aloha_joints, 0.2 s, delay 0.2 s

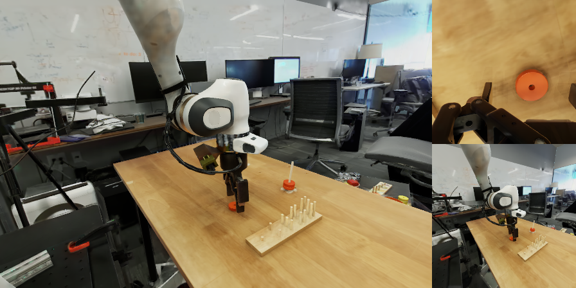R joints 20 34 -10 -127 13 160 18, 529 78 17, -1 -1 -100, 31 95 -1, 84. Camera 212 -358 371, 49 82 -30, 84 -53 -6
[0.346, 0.598, -0.167, -2.212, 0.231, 2.788, 0.306, 0.99]

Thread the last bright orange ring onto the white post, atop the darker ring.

[0.331, 0.600, -0.151, -2.214, 0.237, 2.799, 0.293, 1.00]
